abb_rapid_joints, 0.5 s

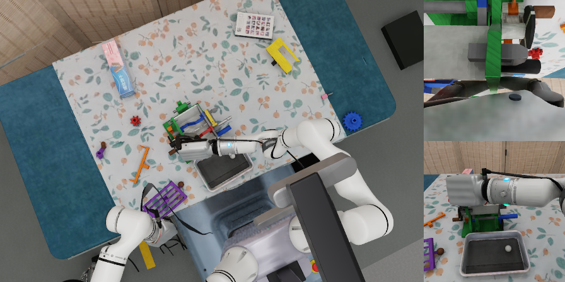R joints 77 -100 1 -69 -84 50 -69, 436 96 126, 76 8 -65, -11 99 0, 7, tips -11 80 127, -9 113 133, -17 87 82, -34 86 77, -53 91 74. L joints -43 -36 -63 -108 -131 88 -46, 237 310 259, 62 34 -70, -69 -19 -70, 25, tips -5 70 134, -4 120 141, 7 85 85, 25 87 81, 44 93 78. Camera 255 77 1385, 10 -5 -99, -44 -90 0
T_ROB_R: MoveAbsJ [77.5,-100.5,0.6,-68.6,-83.7,50.3,-69.4], vmax, fine, tool0;
T_ROB_R: g_MoveTo 7.0;
T_ROB_R: Set_thumb [-10.9,80.3,127.0];
T_ROB_R: Set_index [-9.0,113.4,132.7];
T_ROB_R: Set_middle [-16.5,86.5,81.5];
T_ROB_R: Set_ring [-34.4,86.2,76.8];
T_ROB_R: Set_little [-53.4,91.1,73.5];
T_ROB_L: MoveAbsJ [-43.2,-36.4,-62.8,-107.7,-130.6,87.7,-46.1], vmax, fine, tool0;
T_ROB_L: g_MoveTo 25.1;
T_ROB_L: Set_thumb [-5.3,70.4,133.7];
T_ROB_L: Set_index [-3.6,119.8,140.7];
T_ROB_L: Set_middle [7.2,85.4,85.2];
T_ROB_L: Set_ring [25.1,86.7,80.7];
T_ROB_L: Set_little [43.6,92.7,78.2];

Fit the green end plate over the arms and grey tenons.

T_ROB_R: MoveAbsJ [77.5,-100.4,0.6,-68.7,-83.6,50.2,-69.6], vmax, fine, tool0;
T_ROB_R: g_MoveTo 25.2;
T_ROB_R: Set_thumb [-10.9,76.4,128.5];
T_ROB_R: Set_index [-9.4,118.2,134.9];
T_ROB_R: Set_middle [-16.6,86.5,81.6];
T_ROB_L: g_MoveTo 30.8;
T_ROB_L: Set_thumb [-5.3,70.7,133.6];
T_ROB_L: Set_index [-3.6,119.5,140.6];
T_ROB_L: Set_little [43.6,92.7,78.1];
